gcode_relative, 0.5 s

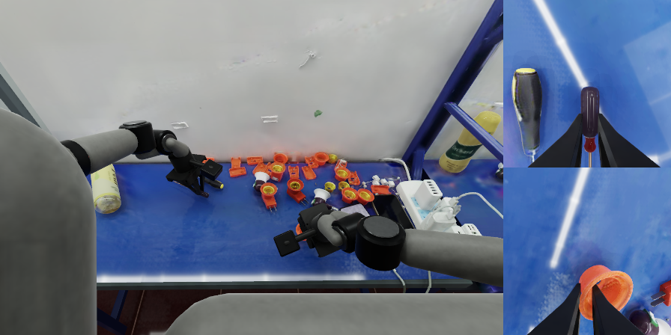R 368 -82 28, 31 13 -94, 87 36 33, 9. L 513 210 30, -13 -25 -96, -89 45 0, 13. Base. Camera 66 60 586, 69 0 -72, 0 -100 0

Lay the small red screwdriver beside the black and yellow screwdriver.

T1 G91 G1 X3.9 Y-0.9 Z-6.2 A-0.1 B-0.6 C-0.3 S22.1
T2 G91 G1 X-0.2 Y-5.1 Z-9.9 A-0.3 B-0.3 C-0.9 S27.6
